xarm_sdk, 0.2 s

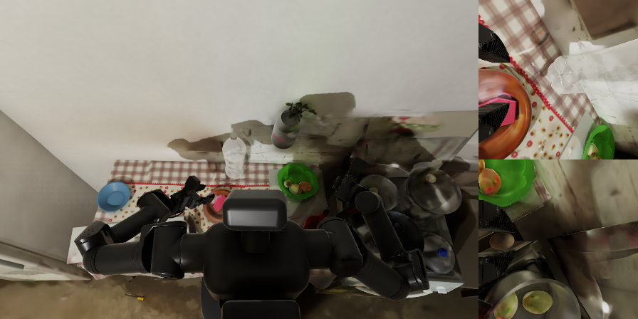R 365 -435 212, 46 -30 -84, -55 -84 0, 23. L 382 187 120, 51 -51 -69, -71 -70 0, 55. Camera -155 39 1399, 49 -1 -87, -2 -100 -1
right.set_servo_cartesian([365.3, -435.0, 212.0, 179.7, -33.2, -33.1])
right.set_gripper_position(186)
left.set_servo_cartesian([382.2, 187.3, 119.5, -179.9, -46.0, -45.4])
left.set_gripper_position(441)

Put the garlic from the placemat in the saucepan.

right.set_servo_cartesian([363.3, -472.5, 222.2, 180.1, -33.6, -37.8])
right.set_gripper_position(0)
left.set_servo_cartesian([382.0, 187.1, 119.4, -179.9, -46.0, -45.4])
left.set_gripper_position(444)
